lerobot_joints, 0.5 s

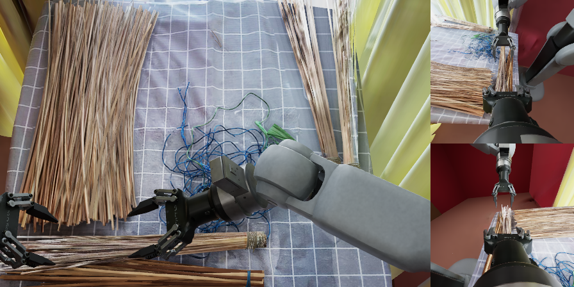R joints -17 70 -49 81 40 -18 -42, 368 209 90, -19 86 -48, 98 13 -15, 75. L joints 122 10 -53 -93 -45 0 62, 348 333 110, -5 -58 -81, -98 -13 15, 76. Camera 98 59 995, 44 1 -90, 3 -100 0
{"right_j1.pos": -17.4, "right_j2.pos": 69.8, "right_j3.pos": -49.5, "right_j4.pos": 80.9, "right_j5.pos": 39.7, "right_j6.pos": -18.0, "right_j7.pos": -42.0, "right_grip.pos": 74, "left_j1.pos": 121.8, "left_j2.pos": 9.9, "left_j3.pos": -52.6, "left_j4.pos": -93.1, "left_j5.pos": -45.0, "left_j6.pos": 0.4, "left_j7.pos": 61.6, "left_grip.pos": 74}

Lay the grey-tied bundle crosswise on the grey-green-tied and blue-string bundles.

{"right_j1.pos": -17.8, "right_j2.pos": 69.6, "right_j3.pos": -47.4, "right_j4.pos": 81.7, "right_j5.pos": 38.4, "right_j6.pos": -19.0, "right_j7.pos": -43.1, "right_grip.pos": 76, "left_j1.pos": 107.7, "left_j2.pos": 0.0, "left_j3.pos": -56.4, "left_j4.pos": -91.1, "left_j5.pos": -36.2, "left_j6.pos": 6.5, "left_j7.pos": 79.6, "left_grip.pos": 75}
